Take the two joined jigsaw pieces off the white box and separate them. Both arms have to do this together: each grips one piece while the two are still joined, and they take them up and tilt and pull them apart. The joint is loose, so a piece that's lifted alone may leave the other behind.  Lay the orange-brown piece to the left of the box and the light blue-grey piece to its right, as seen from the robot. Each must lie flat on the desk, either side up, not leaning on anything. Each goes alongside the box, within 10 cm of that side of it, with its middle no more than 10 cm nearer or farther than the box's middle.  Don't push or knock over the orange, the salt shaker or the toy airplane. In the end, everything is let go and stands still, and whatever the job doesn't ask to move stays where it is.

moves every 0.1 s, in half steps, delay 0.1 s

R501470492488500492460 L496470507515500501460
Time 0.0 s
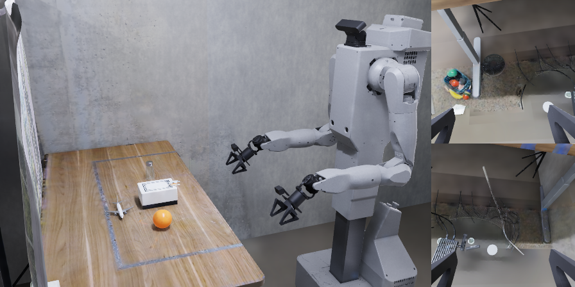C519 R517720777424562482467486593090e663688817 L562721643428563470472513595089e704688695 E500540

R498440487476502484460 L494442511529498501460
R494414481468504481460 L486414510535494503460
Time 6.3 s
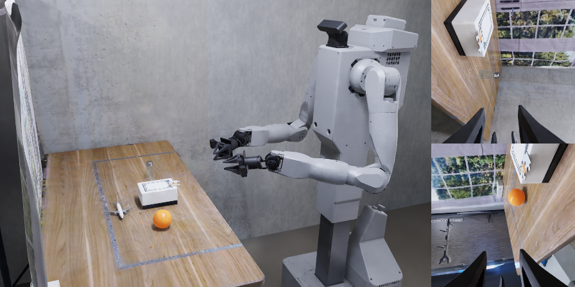C519 R496678715437518425511598514032e617683820 L506676686402516515484401502032e666684665 E500540

B520499499
B520499499
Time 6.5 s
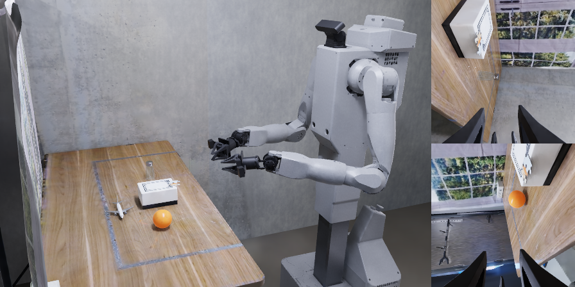C519 R493678715437518425511598514032e615683819 L504676686402516515484401502032e664684665 E500540

B520498499
B520498499
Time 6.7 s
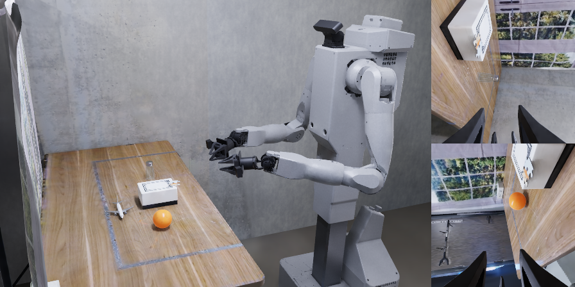C519 R491678714437518425511598514032e612683818 L501676685402516515484401502032e661684664 E500540

B520498499
B520499499
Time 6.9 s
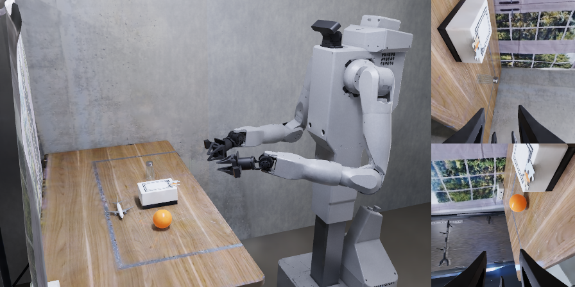C519 R488678713437518425511598514032e610683818 L499676684402516516484401502032e659684663 E500540

B520499499
B520499499
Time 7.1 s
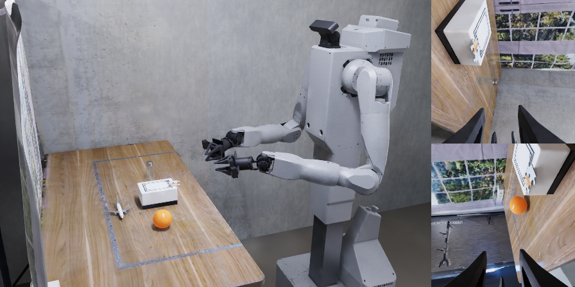C519 R486678713437518425511598514032e608683817 L496676684403516516484401502032e656684662 E500540

B521499499
B521499499
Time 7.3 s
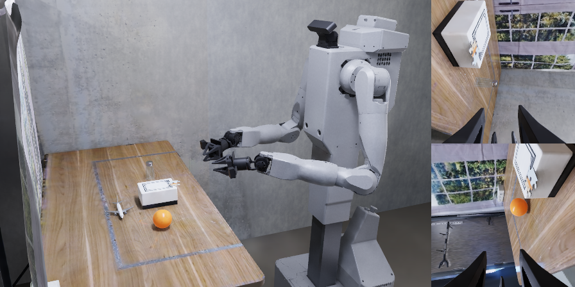C519 R484678712437518425511598514032e605683816 L494676683403516516484401502032e654684662 E500540

B521498499
B520498499
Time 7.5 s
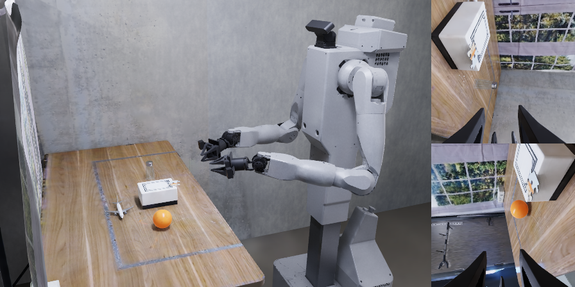C519 R481678711437518425511598514032e603683815 L491676682403516516484401502032e651684661 E500540

B520498499
B520499499
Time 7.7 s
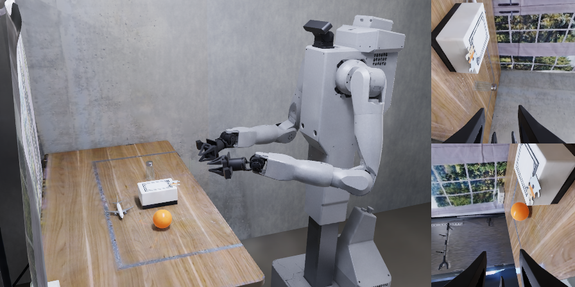C519 R479678711436518425511598514032e600683815 L489676682403516516484401502032e649684660 E500540

B520499499
B520499499
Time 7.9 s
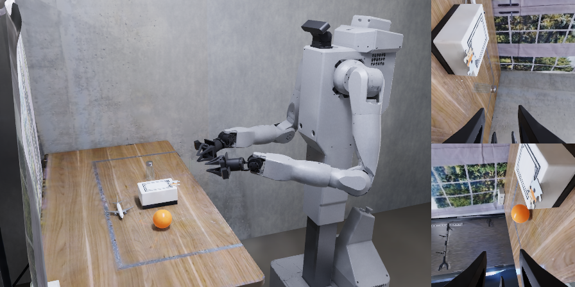C519 R476678710436518425511598514032e598683814 L486676681403516516484401502032e646684659 E500540

B520499498
B520498499
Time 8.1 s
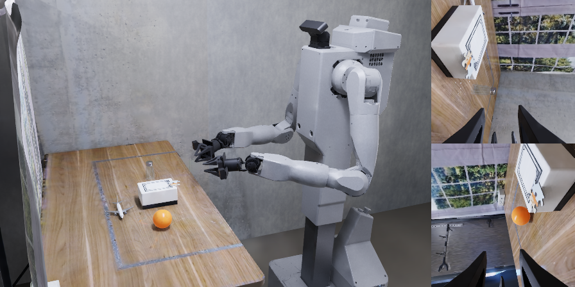C519 R474678710436518425511598514032e596683813 L484676681403516516484401502032e644684659 E500540

B515498499
B510499499
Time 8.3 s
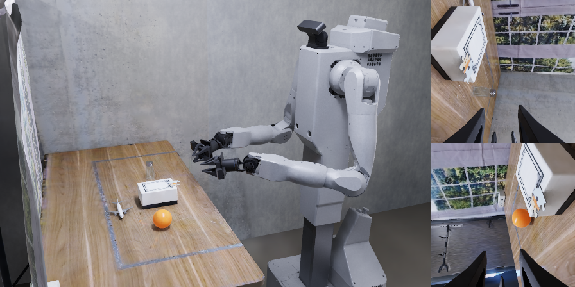C519 R471678709436518425511598514032e594683813 L481676680403516516484401502032e642684658 E500540

B506499499
hold
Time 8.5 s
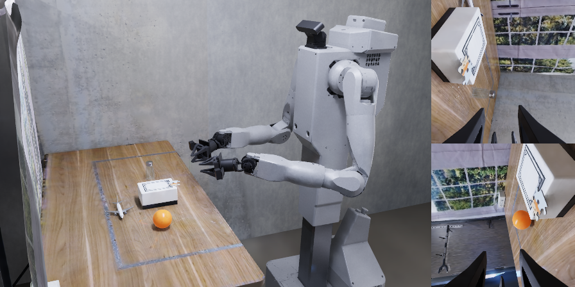C519 R470678709436518425511598514032e593683813 L480676680403516516484401502032e640684658 E500540

hold
hold
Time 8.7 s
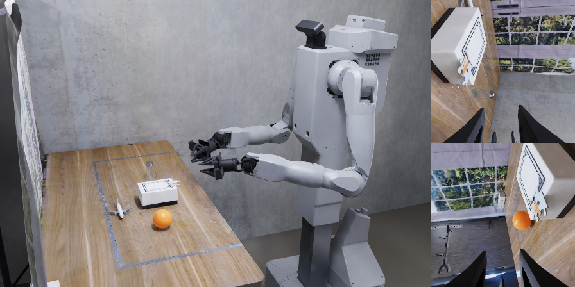C519 R470678709436518425511598514032e593683812 L480676680403516516484401502032e640684658 E500540

hold
R486516491492502506500 L481520509501500509500
R472530481486502512500 L461540517503502518500
R481538481492500506500 L467544517503502509500
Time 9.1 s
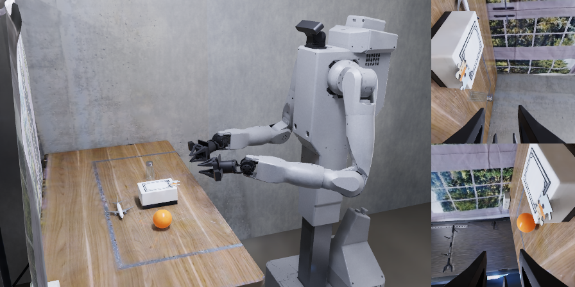C519 R467680709434510425506600508032e592683810 L477681678402510515491400502032e639684659 E500540

R484532478492500504500 L469532526504504508500
R486524472492498506500 L466520516503502511500
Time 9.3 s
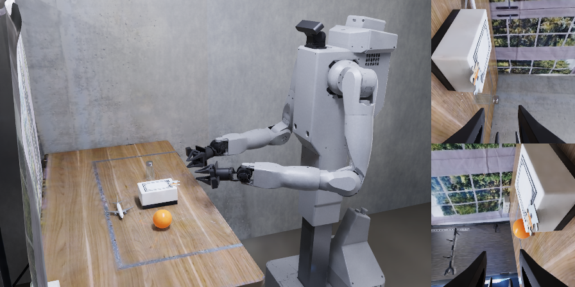C519 R465684709433508426505600506032e592684808 L475685682402507517493400501032e636684662 E500540

R484524470492498504500 L463522511501500511500
R487526475497498503500 L472524510500500506500
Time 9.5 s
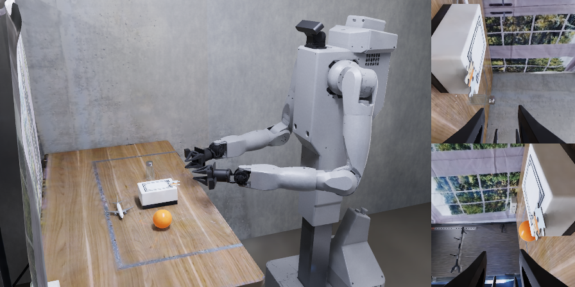C519 R462686706433504426503600503032e590684806 L471687682401503516497400500032e634684663 E500540

R493518481497500503500 L481516513501502504500
R495514482 L484512510
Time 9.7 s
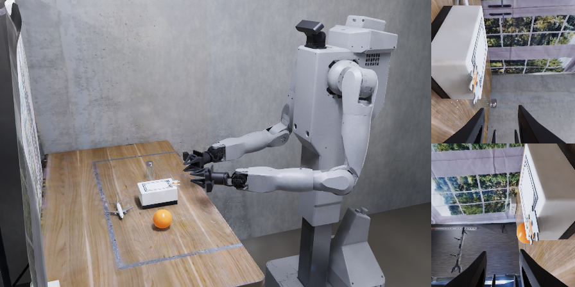C519 R461688706433503426502600502032e589684804 L469690683401502516498400500032e632684664 E500540

R498512480 L484508505
R498510480499498502500 L486506506
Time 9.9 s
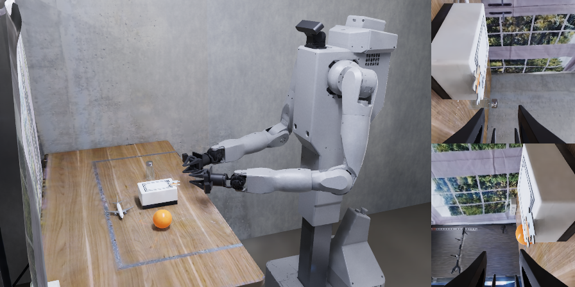C519 R460689704433502426501600502032e589684803 L468691683401502516498400500032e630684665 E500540

R497508484 L487504508501502503500e486500517
R498512485 L489506509e488500517
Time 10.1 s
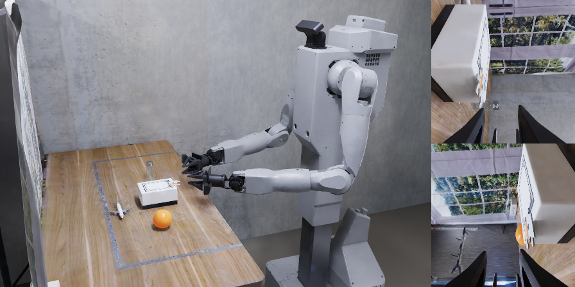C519 R459690704433501426501600501032e588683802 L467692684401501517499400500032e629684666 E500540

R499510483498498499500 L489510509
R501508484 L491504503501500503500
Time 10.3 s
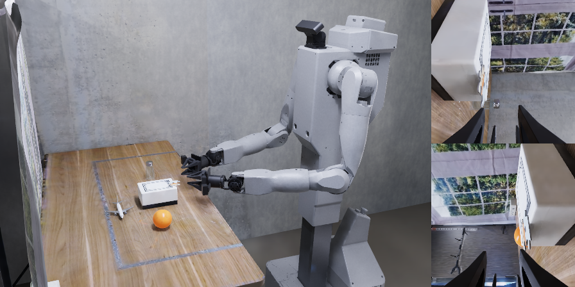C519 R459691703433501426501600501032e587683801 L466693685401501517499400499032e628684668 E500540

R502504486 L493498502
R505500489 L495496503
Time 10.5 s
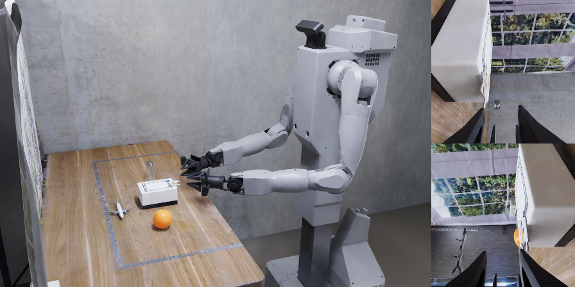C519 R458692703433501426501600500032e587683801 L465694684401500517500400499032e627684668 E500540

R505500491 L497496501
R505500491 L497494501
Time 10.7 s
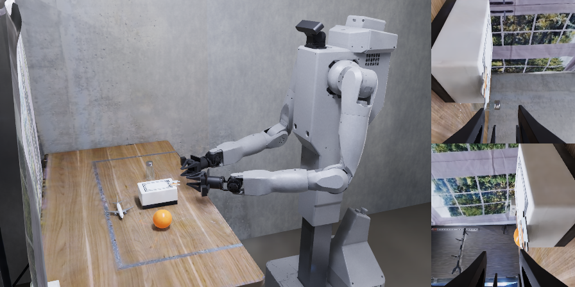C519 R458692703433501426501600500032e587683800 L465694684401500517499400499032e627684668 E500540

R505500491 L497494501
R504500493 L497494501
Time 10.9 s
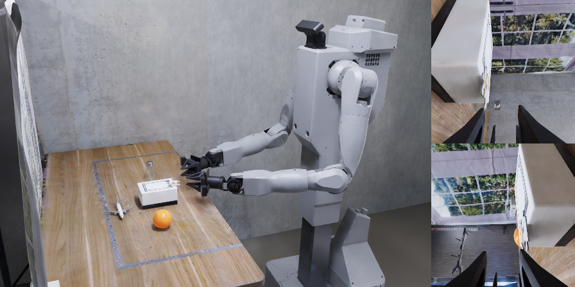C519 R459692702433501426501600500032e587683800 L465694684401500517500400499032e627684668 E500540

R503500497 L499496502
hold
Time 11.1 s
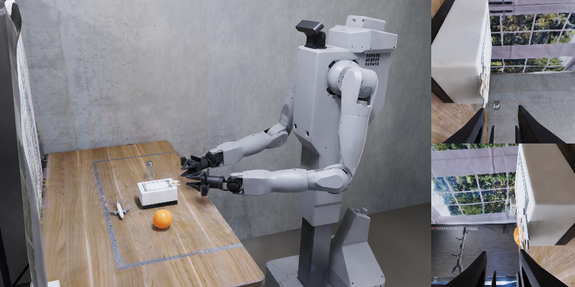C519 R459692702433501426501600500032e587683800 L465693685401500517500400499032e627684668 E500540

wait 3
R495514490 L488512505
R487528481501500503500 L479524508
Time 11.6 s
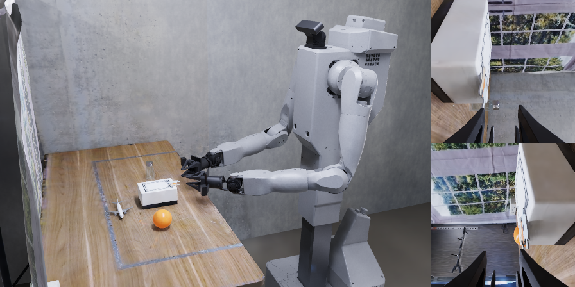C519 R459693701433500425500600500032e586683800 L464694684401499517501400499032e626684668 E500540

R483532474 L468528507
R483522474 L469520511
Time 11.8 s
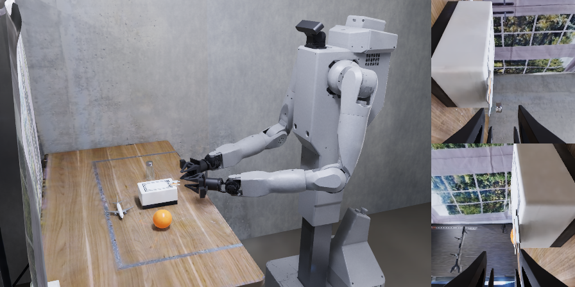C519 R457697699434501425500600501032e585683797 L462697685401500516500400499032e623683669 E500540

R482512478 L474512511
R488506486 L483504507
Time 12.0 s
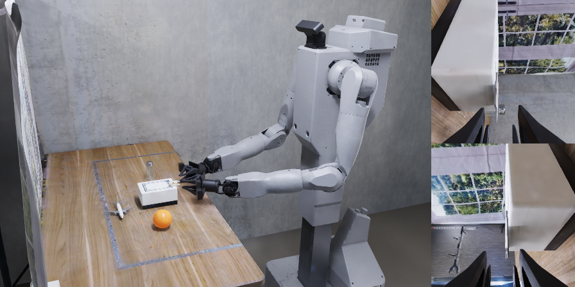C519 R456699697434501425500600501032e583682795 L459698686401500516500400499032e621683671 E500540

R489502488 L486504504
R490504491 L486506504
